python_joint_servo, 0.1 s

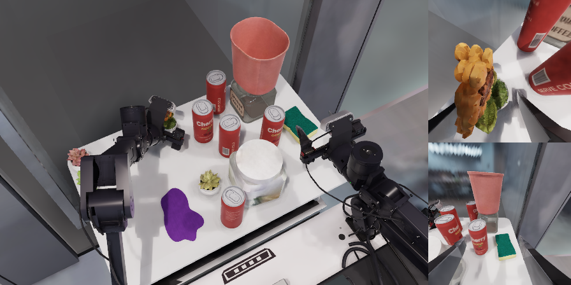R joints 7 2 0 -3 10 -2, 244 -304 186, 99 -7 -14, -6 -100 6, 87. L joints -24 135 89 3 18 21, 513 -3 27, 45 -60 -67, -80 -60 0, 86. Camera -153 191 1035, 47 -25 -85, -47 -88 0
right.servo_j([0.127, 0.040, 0.000, -0.046, 0.177, -0.035])
right.gripper.move(0.087)
left.servo_j([-0.420, 2.352, 1.561, 0.058, 0.317, 0.367])
left.gripper.move(0.086)

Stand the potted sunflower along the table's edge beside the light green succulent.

left.servo_j([-0.427, 2.381, 1.584, 0.073, 0.312, 0.353])
left.gripper.move(0.087)
